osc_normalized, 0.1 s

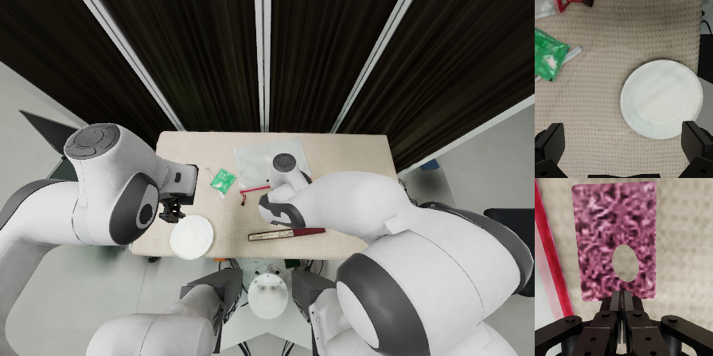R 446 -36 23, 1 -1 -100, -100 -2 -1, 1. L 333 257 307, 0 1 -100, -100 -1 0, 85. Camera 197 10 866, 36 1 -93, 3 -100 0

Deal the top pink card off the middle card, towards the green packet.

[-0.001, 0.005, 0.005, 0.000, 0.000, 0.000, 0.99, 0.000, 0.000, 0.000, 0.000, 0.000, 0.000, -1.00]
